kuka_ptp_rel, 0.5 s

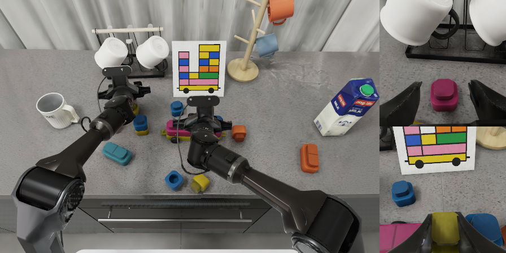R joints 47 105 -85 -56 51 81, 413 -38 119, 81 -5 -58, -6 -100 1, 25. L joints -20 113 -87 67 26 -80, 556 209 91, 85 17 -50, 19 -98 -1, 48. Camera -3 5 697, 55 -1 -84, 0 -100 1

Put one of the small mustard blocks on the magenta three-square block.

R: PTP_REL {A1 -0.42, A2 -0.65, A3 1.96, A4 -0.79, A5 -1.57, A6 1.67}
R: GRIP(0.0)
L: GRIP(46.7)
